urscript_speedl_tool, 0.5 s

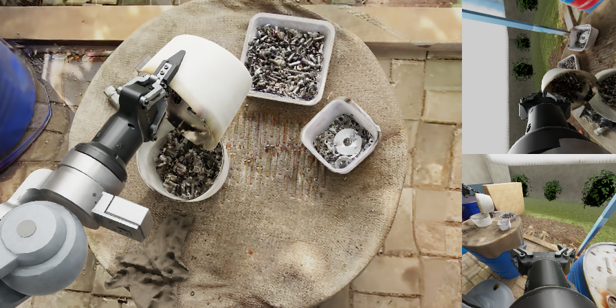R 461 667 -4, -29 57 77, 93 -2 36, 102. L -174 621 274, 42 34 84, -16 94 -31, 4. Camera 881, -17 96 22, 99 17 0

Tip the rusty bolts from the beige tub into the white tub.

speedl(in_tool([0.000, 0.000, 0.000, 0.00, 0.00, 0.00]), a=5) # right
rq_move(0) # right
speedl(in_tool([-0.001, -0.003, -0.035, 0.22, 0.00, 0.00]), a=5) # left
rq_move(255) # left
